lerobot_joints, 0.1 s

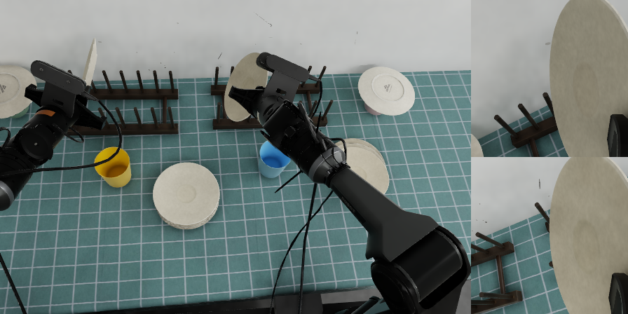R joints 29 94 -75 -33 36 71, 434 -145 248, 71 2 -70, -26 -92 -29, 5. L joints -11 89 -59 -42 3 59, 463 204 238, 84 -22 -50, -38 -90 -23, 5. Camera -1 -6 910, 42 -11 -90, -7 -99 9
{"right_j1.pos": 28.6, "right_j2.pos": 93.9, "right_j3.pos": -74.8, "right_j4.pos": -33.2, "right_j5.pos": 36.1, "right_j6.pos": 70.8, "right_grip.pos": 5, "left_j1.pos": -10.7, "left_j2.pos": 88.7, "left_j3.pos": -59.3, "left_j4.pos": -42.1, "left_j5.pos": 2.7, "left_j6.pos": 59.1, "left_grip.pos": 5}

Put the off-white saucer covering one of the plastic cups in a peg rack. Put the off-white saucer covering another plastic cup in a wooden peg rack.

{"right_j1.pos": 33.0, "right_j2.pos": 98.2, "right_j3.pos": -83.6, "right_j4.pos": -38.7, "right_j5.pos": 48.6, "right_j6.pos": 67.9, "right_grip.pos": 0, "left_j1.pos": -6.1, "left_j2.pos": 91.9, "left_j3.pos": -65.8, "left_j4.pos": -51.7, "left_j5.pos": 12.8, "left_j6.pos": 59.6, "left_grip.pos": 0}
